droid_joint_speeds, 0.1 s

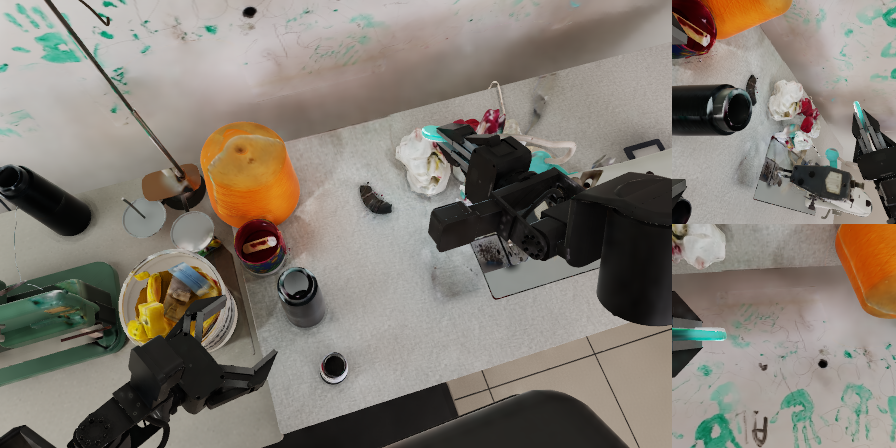R joints 106 -100 -82 -154 -13 61 -16, 430 -217 262, 89 19 -41, 43 -9 90, 9. L joints 50 68 12 -147 39 15 -14, 268 116 203, 42 -79 -44, -88 -47 0, 92. Camera 157 31 822, 33 -10 -94, -29 -96 0

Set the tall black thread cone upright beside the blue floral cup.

[-0.07, -0.05, 0.78, -0.02, 1.52, 0.12, 0.71, 1.00, 0.00, 0.00, 0.00, 0.00, 0.00, 0.00, 0.00, 0.13]
